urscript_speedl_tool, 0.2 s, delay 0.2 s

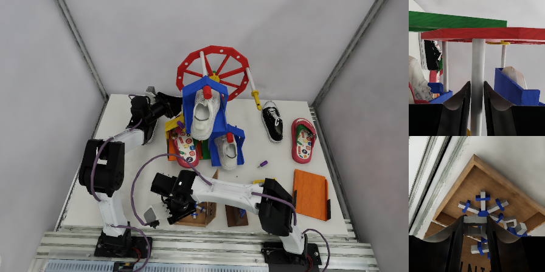R -51 849 250, -19 98 -10, -53 -1 85, 28. L -63 681 640, 73 -1 68, -5 -100 3, 14. Camera 931, 2 82 57, 100 -3 0

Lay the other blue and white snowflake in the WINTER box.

speedl(in_tool([0.003, -0.002, 0.001, 0.00, 0.00, 0.00]), a=5) # right
rq_move(254) # right
speedl(in_tool([0.000, 0.000, 0.000, 0.00, 0.00, 0.00]), a=5) # left
rq_move(255) # left
